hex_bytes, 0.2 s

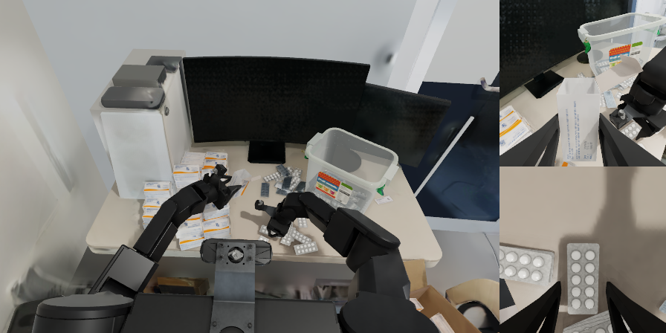R 97 926 653, -29 95 12, 36 -1 93, 47. L -40 714 679, 71 26 66, 64 16 -75, 39. Camera 945, 1 69 73, 100 -1 0

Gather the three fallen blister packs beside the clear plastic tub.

7FC803812800800800864800800800800800800A1E
